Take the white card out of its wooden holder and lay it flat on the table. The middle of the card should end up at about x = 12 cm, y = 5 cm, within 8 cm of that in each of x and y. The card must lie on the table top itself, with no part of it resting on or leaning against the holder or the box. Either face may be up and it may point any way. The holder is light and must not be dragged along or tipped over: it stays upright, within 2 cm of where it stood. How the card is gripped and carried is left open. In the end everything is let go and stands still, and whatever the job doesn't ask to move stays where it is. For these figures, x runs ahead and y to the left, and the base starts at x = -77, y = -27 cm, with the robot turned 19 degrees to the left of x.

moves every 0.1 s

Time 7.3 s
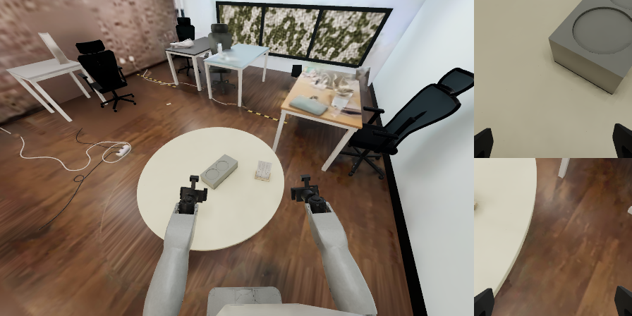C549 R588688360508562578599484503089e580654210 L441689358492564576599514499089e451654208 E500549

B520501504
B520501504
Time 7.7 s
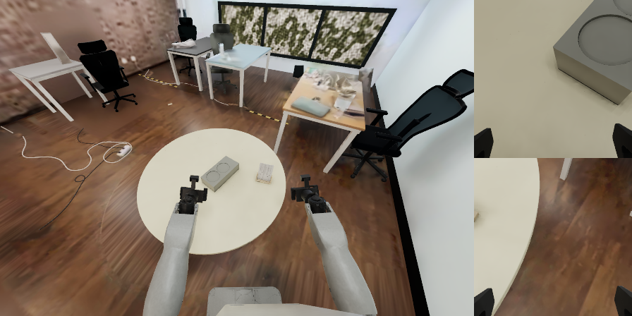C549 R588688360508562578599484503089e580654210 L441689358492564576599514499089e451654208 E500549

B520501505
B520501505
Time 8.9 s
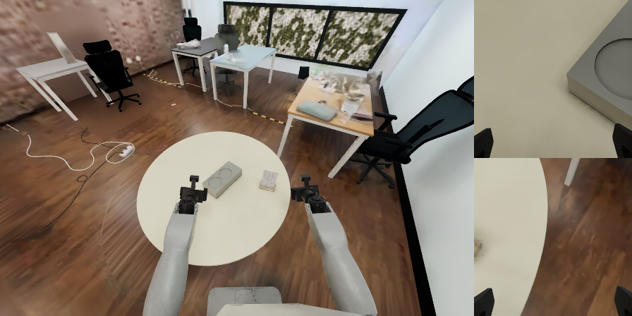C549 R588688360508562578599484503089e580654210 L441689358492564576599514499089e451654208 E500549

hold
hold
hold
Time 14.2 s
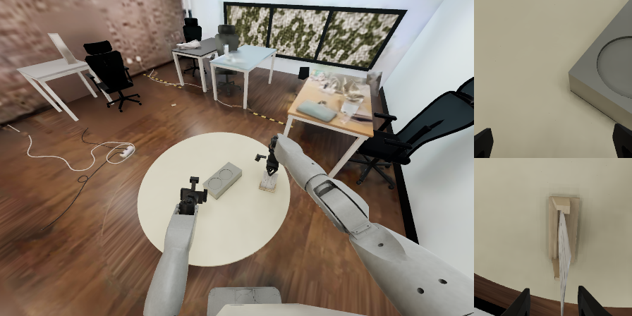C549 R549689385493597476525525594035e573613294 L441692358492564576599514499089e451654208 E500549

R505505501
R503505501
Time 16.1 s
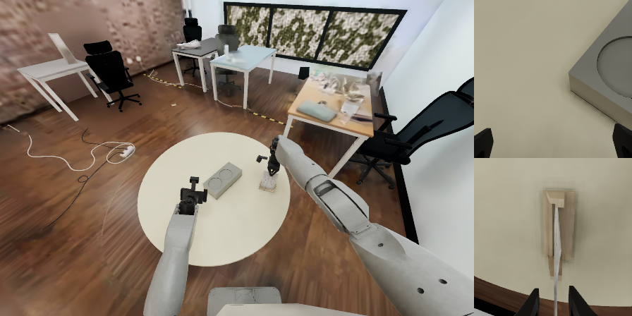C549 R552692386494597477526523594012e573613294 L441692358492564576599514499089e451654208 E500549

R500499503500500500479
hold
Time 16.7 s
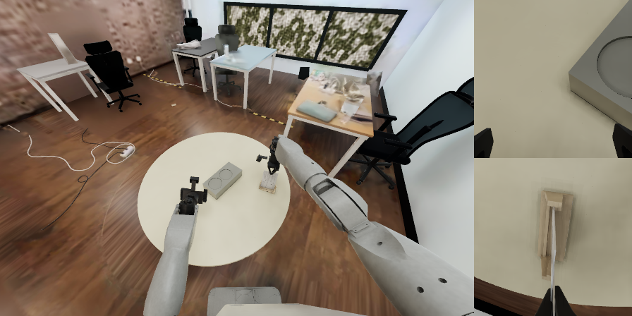C549 R551691386493597477526524594002e572613295 L441692358492564576599514499089e451654208 E500549

R505482505
R507475506
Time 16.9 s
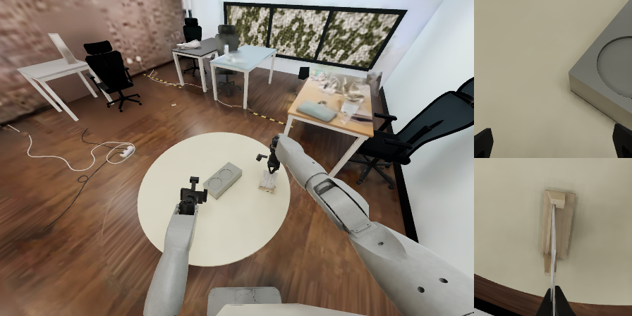C549 R551689386493597476526525593002e573612295 L441692358492564576599514499089e451654208 E500549

R508465510
R507457513
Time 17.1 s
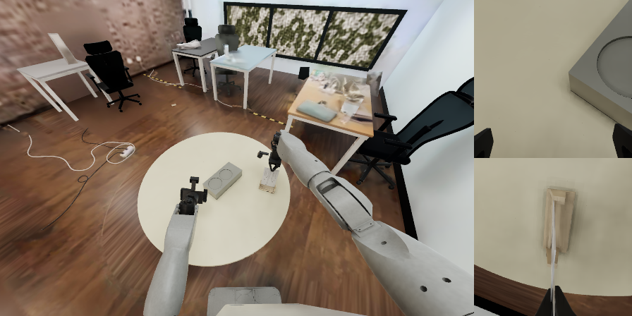C549 R552683388492597476526525593002e576611296 L441692358492564576599514499089e451654208 E500549

R507456514e519483509
R506458513e519482509
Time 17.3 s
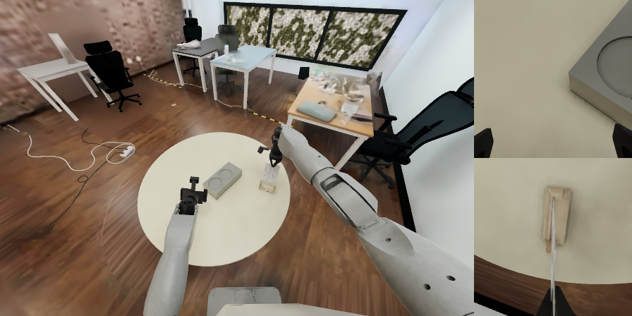C549 R552675389493597476525525594002e578609297 L441692358492564576599514499089e451654208 E500549

R507473509
R507487505
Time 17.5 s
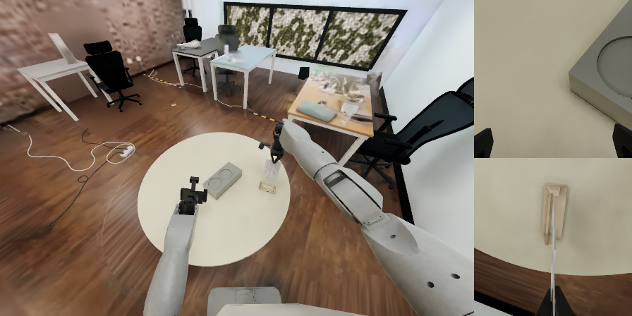C549 R553670392493597478526523594002e580606299 L441692358492564576599514499089e451654208 E500549

R504496502
R503501498
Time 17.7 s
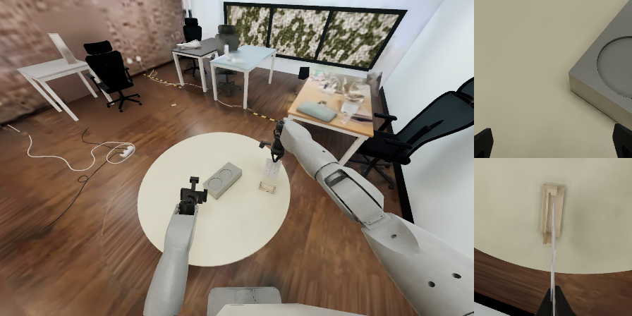C549 R554669392493597478526523594002e580606299 L441692358492564576599514499089e451654208 E500549

R502500499
hold
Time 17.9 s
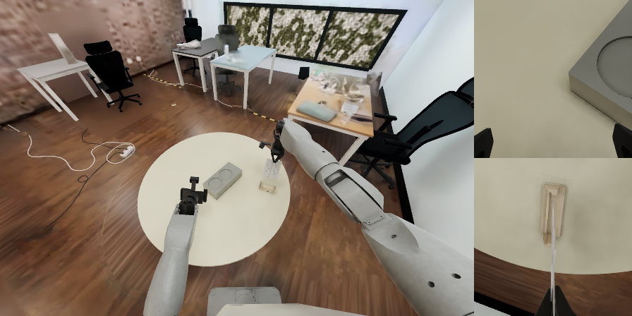C549 R554670392493597478526523594002e581606299 L441692358492564576599514499089e451654208 E500549

R502499500
hold
hold
R501499500
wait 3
R501498500
R500497496503497502499
R500496492506494503499
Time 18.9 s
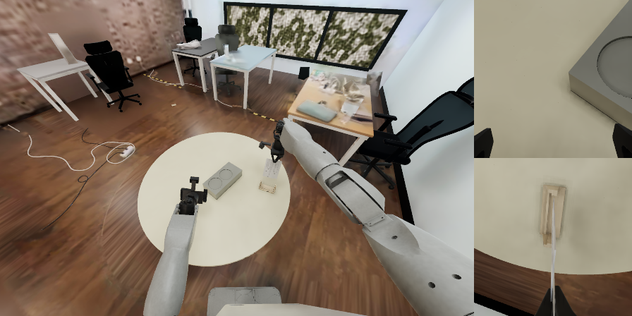C549 R553669391492598480523521595002e583608297 L441692358492564576599514499089e451654208 E500549

R501497486510490505499
R504498482512488506499
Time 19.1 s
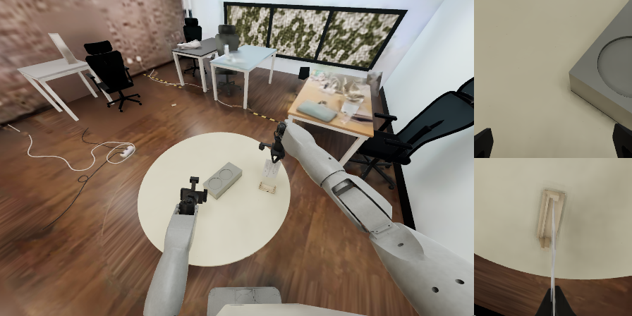C549 R552668389490599487515514598002e589612292 L441692358492564576599514499089e451654208 E500549

R505499479513488507499e549518467
R504500478513488507499e548513468
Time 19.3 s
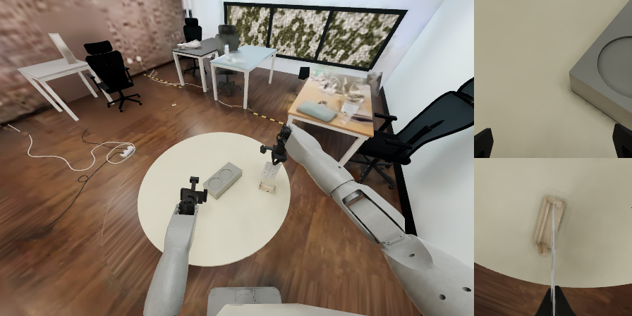C549 R552668385485599495506506600002e597617286 L441692358492564576599514499089e451654208 E500549

R506499478513487506499
R505496480514487506499
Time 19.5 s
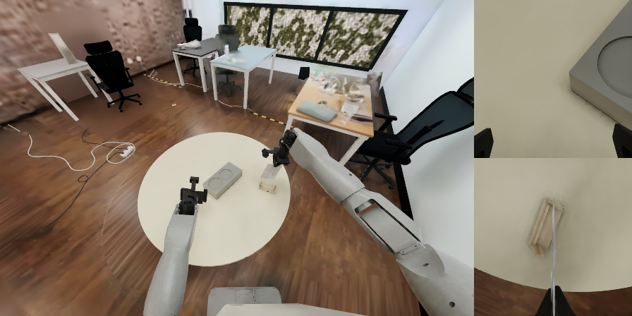C549 R553667382481598503497496600002e605619281 L441692358492564576599514499089e451654208 E500549

R502500478513487506499
R499503475512487507499
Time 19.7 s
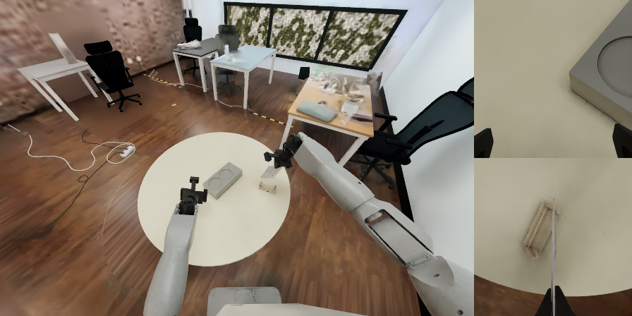C549 R552667378476596511488486598002e610622274 L441692358492564576599514499089e451654208 E500549

R500505475512487507499
R501505476512487506499e529505466
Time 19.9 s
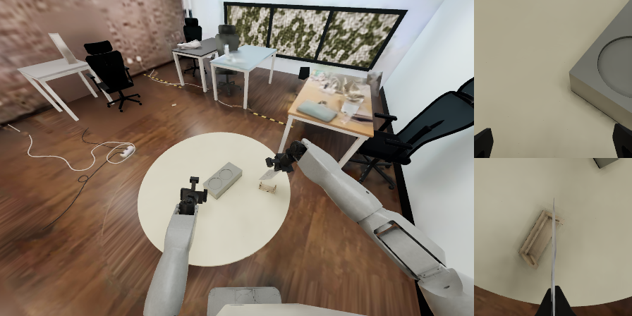C549 R552668374470594517480477595002e615625268 L441692358492564576599514499089e451654208 E500549

R502506477512488506499e528503467
R503505479513488506499
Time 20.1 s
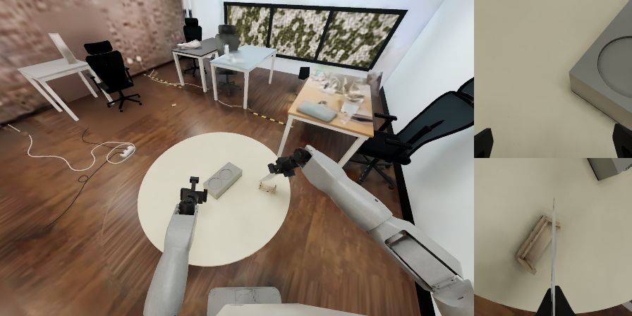C549 R552669371464590523473467591002e620625262 L441692358492564576599514499089e451654208 E500549

R501506479513487506499
R500509477512487506499
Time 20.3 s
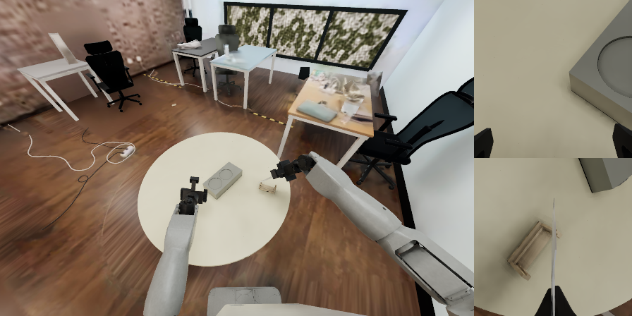C549 R551671367458586528467457584002e625626256 L441692358492564576599514499089e451654208 E500549

R500511478512487507499
R501510480512487507499
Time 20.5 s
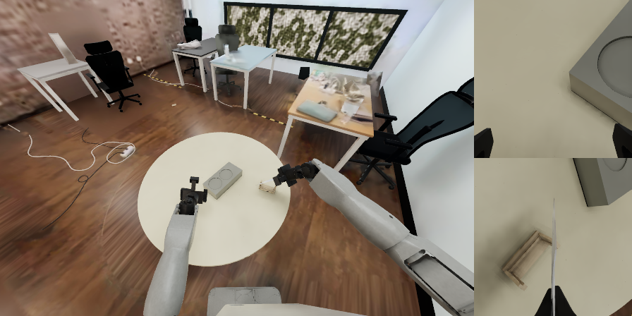C549 R551672365452582530463450578002e627627252 L441692358492564576599514499089e451654208 E500549

R502512481512488506499
R503513482512488505499
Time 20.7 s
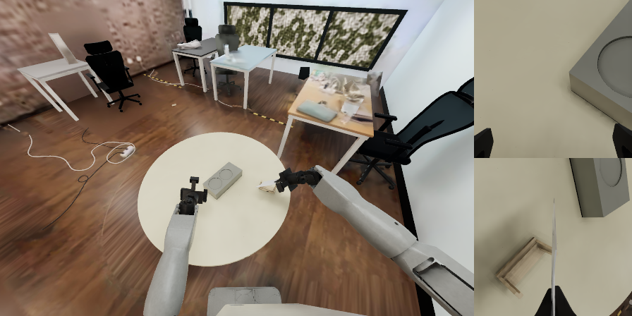C549 R551675361444575533459439568002e631627246 L441692358492564576599514499089e451654208 E500549

R501514483512487506499
R501515484512487506499
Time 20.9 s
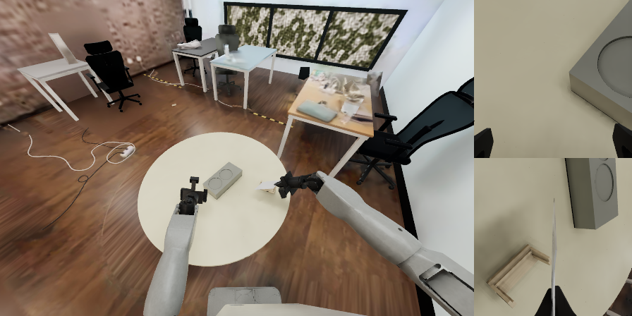C549 R550677358437569535456431557002e633627242 L441692358492564576599514499089e451654208 E500549

R503518486512488506499
R503521485512488506499
